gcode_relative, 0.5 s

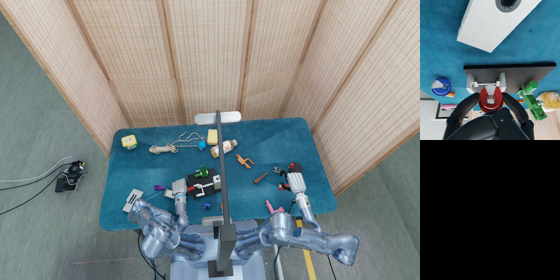R 320 -364 194, 36 72 -59, 85 0 52, 30, tips -32 98 112, -51 121 134, -52 87 95, -55 85 65, -70 83 53. L 346 142 62, 16 -66 -74, 98 22 3, 29, tips 21 100 116, 44 119 138, 38 76 82, 48 74 63, 62 70 51. Camera -181 36 1406, 54 -2 -84, -6 -100 -1

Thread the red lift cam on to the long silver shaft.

T1 G91 G1 X0.0 Y0.0 Z0.0 A0.0 B0.0 C0.0 S34.8
T2 G91 G1 X-2.6 Y-12.9 Z-0.9 A-2.4 B0.6 C1.4 S0.1
